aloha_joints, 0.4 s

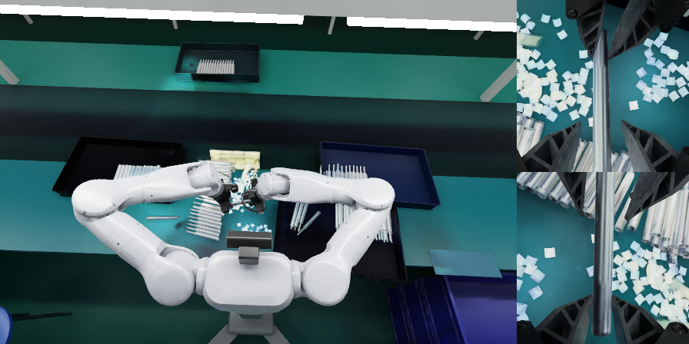R joints 11 -50 -19 -118 48 43 30, 347 20 113, 15 39 -91, 94 22 25, 15. L joints 142 38 -134 -124 -81 45 -20, 328 97 124, 8 -31 -95, -97 -26 0, 36. Camera -124 -16 1130, 52 0 -85, 3 -100 2
[2.476, 0.660, -2.342, -2.156, -1.407, 0.789, -0.357, 0.43, 0.192, -0.874, -0.330, -2.056, 0.838, 0.750, 0.528, 0.18]

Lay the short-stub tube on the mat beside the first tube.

[2.450, 0.686, -2.296, -2.149, -1.415, 0.746, -0.363, 0.00, 0.192, -0.874, -0.330, -2.056, 0.838, 0.750, 0.529, 0.00]
